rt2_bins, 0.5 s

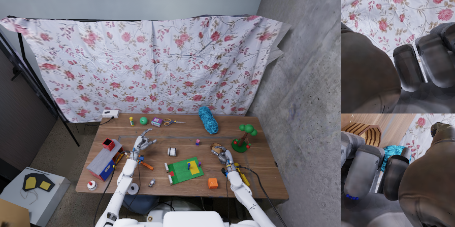R 571 -262 120, 54 79 -28, -67 61 42, 42, tips -60 -143 231, -59 -195 231, -26 -142 131, -7 -150 124, 12 -154 121. L 619 178 224, 34 -94 -1, 93 34 -17, 95, tips -65 113 226, -70 226 224, -20 146 129, -1 149 124, 18 153 119. Camera -65 66 1251, 66 -1 -75, 0 -100 0

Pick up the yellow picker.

0 85 91 114 92 144 110 145 128 128 128 128 128 128 128 128 128 128 128 128 128 128 128 128 128 128 128 128 128 0 128 128 128 128 128 128 128 128 128 128 128 128 128 128 128
